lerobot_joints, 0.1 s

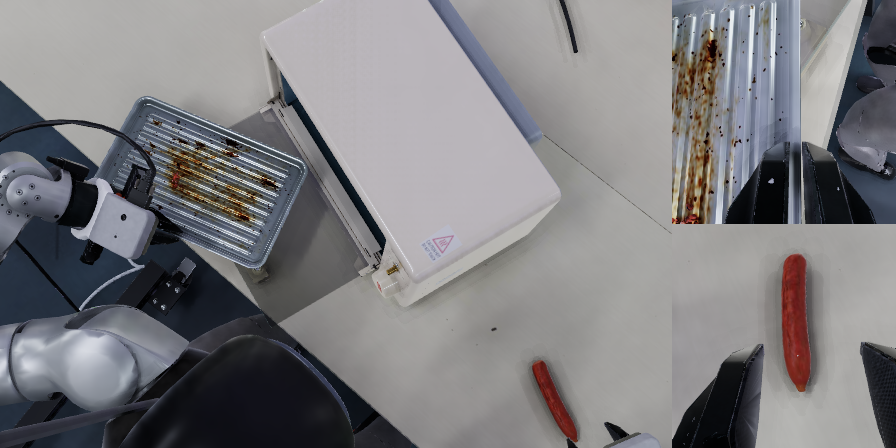R joints -4 -67 -11 2 24 10 73, 249 -234 73, 35 67 -65, 91 -41 6, 40. L joints 60 47 49 -25 -23 -22 -71, 102 238 86, 42 -56 -71, -91 -31 -28, 5. Camera 69 -39 919, 19 18 -97, 69 -73 0
{"right_j1.pos": -4.3, "right_j2.pos": -66.6, "right_j3.pos": -11.2, "right_j4.pos": 1.6, "right_j5.pos": 23.6, "right_j6.pos": 10.2, "right_j7.pos": 73.5, "right_grip.pos": 48, "left_j1.pos": 60.1, "left_j2.pos": 47.2, "left_j3.pos": 48.9, "left_j4.pos": -25.4, "left_j5.pos": -23.5, "left_j6.pos": -21.7, "left_j7.pos": -70.7, "left_grip.pos": 6}

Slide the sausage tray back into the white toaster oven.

{"right_j1.pos": -4.3, "right_j2.pos": -66.6, "right_j3.pos": -11.2, "right_j4.pos": 1.6, "right_j5.pos": 23.6, "right_j6.pos": 10.2, "right_j7.pos": 73.5, "right_grip.pos": 49, "left_j1.pos": 59.4, "left_j2.pos": 48.7, "left_j3.pos": 48.1, "left_j4.pos": -29.3, "left_j5.pos": -23.1, "left_j6.pos": -21.5, "left_j7.pos": -70.2, "left_grip.pos": 0}
